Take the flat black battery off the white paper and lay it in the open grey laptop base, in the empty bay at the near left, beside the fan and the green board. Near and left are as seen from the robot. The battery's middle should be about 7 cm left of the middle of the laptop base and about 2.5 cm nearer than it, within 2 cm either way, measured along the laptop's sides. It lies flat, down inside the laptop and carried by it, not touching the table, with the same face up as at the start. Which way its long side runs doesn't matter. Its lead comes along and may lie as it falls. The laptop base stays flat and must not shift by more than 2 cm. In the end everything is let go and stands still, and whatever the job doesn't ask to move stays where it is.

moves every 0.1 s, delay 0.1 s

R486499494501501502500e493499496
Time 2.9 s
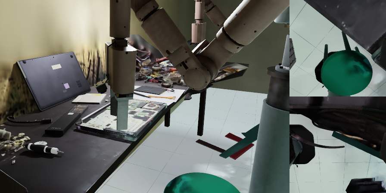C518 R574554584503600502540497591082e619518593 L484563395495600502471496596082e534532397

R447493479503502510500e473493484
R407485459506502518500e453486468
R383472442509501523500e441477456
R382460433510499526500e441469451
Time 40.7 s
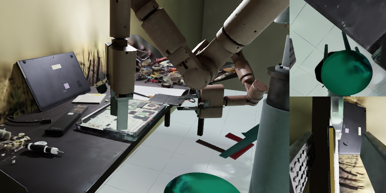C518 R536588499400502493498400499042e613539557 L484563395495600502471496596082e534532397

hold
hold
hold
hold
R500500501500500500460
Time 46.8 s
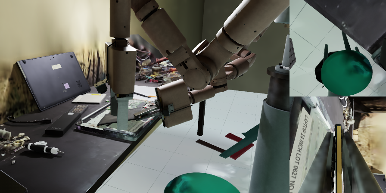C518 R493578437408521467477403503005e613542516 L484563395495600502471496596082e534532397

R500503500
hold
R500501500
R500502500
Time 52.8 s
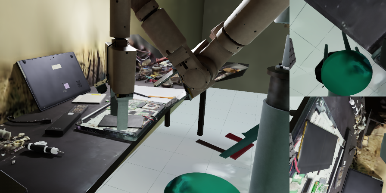C518 R514561441418546465458411482081e602533537 L484563395495600502471496596082e534532397

done
